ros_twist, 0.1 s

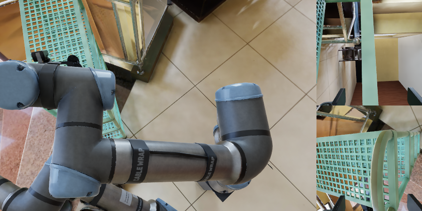R 570 75 1003, 50 -12 -86, -76 41 -50, 87. L 767 146 888, 3 -100 2, -4 2 100, 88. Camera 158 38 1580, 26 -22 -94, -65 -76 0

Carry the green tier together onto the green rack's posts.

right_twist: {linear: {x: -0.004, y: 0.001, z: 0.015}, angular: {x: 0.00, y: 0.00, z: 0.00}}
right_gripper: {position: 0.088}
left_twist: {linear: {x: 0.000, y: 0.013, z: 0.004}, angular: {x: 0.00, y: 0.00, z: 0.00}}
left_gripper: {position: 0.088}
